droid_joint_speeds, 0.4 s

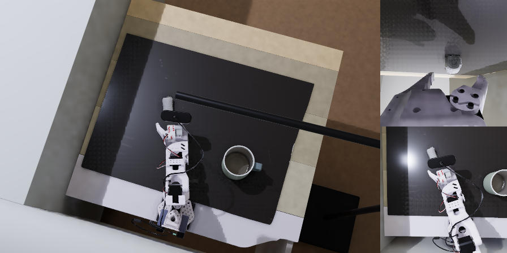R joints -18 -14 66 -16 93, 230 79 48, 78 25 -58, -31 95 0, 57. Camera -86 -63 1582, 21 6 -98, 28 -96 0

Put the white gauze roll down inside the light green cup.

[0.00, 0.37, -0.22, -0.14, 0.00, 0.50]
